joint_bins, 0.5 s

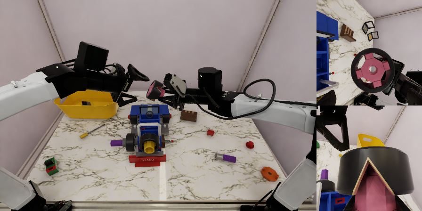R joints 40 94 71 10 -30 -28, 336 -19 280, 34 92 -20, 90 -25 37, 39. L joints -42 86 87 -30 17 -71, 310 66 325, 45 -76 -47, 7 -49 87, 93. Camera -161 -1 647, 76 0 -65, 0 -100 1

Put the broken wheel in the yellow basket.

129 128 128 128 128 128 0 126 135 129 134 127 128 253
